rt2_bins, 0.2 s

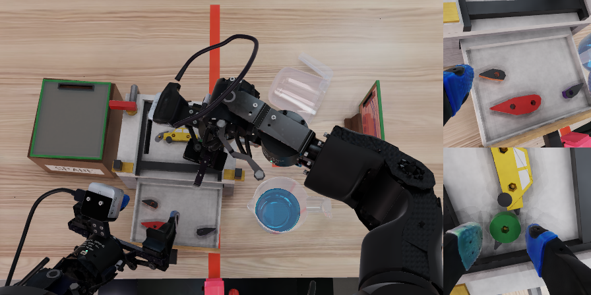R 289 12 117, 8 20 -98, 95 -32 1, 32. L 182 93 140, 66 -48 -58, -35 -88 33, 85. Camera 44 -13 896, 29 0 -96, -1 -100 0

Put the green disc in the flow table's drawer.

0 129 128 128 128 128 128 169 128 128 128 128 128 128 23
